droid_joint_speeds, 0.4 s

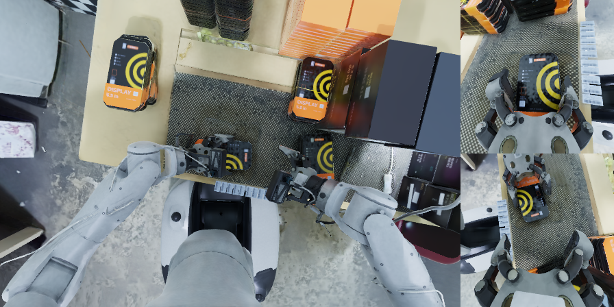R joints -113 -41 85 -125 -66 -40 29, 255 -147 94, 27 68 -68, 95 -32 6, 112. L joints 78 -67 -49 -87 103 -47 7, 274 -35 22, 5 -87 -48, -99 1 -13, 97. Camera 358 -30 717, -11 0 -99, 2 -100 0

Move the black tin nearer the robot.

[0.29, 0.08, -0.29, 0.07, 0.08, 0.00, 0.11, 0.07, -0.08, 0.07, 0.13, 0.02, -0.10, 0.08, -0.01, 0.07]
